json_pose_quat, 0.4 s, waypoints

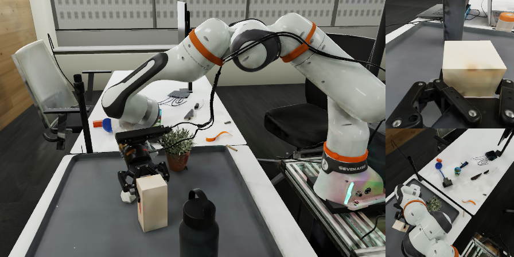R 579 66 95, -29 89 -34, 95 31 0, 69. Camera 550 759 593, -11 -91 -40, -99 12 0
{"arm": {"position": [0.579, 0.066, 0.095], "rotation": [0.465, -0.482, -0.663, -0.336], "gripper": 0.069}}

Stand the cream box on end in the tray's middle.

{"arm": {"position": [0.577, 0.065, 0.092], "rotation": [0.464, -0.482, -0.663, -0.336], "gripper": 0.088}}
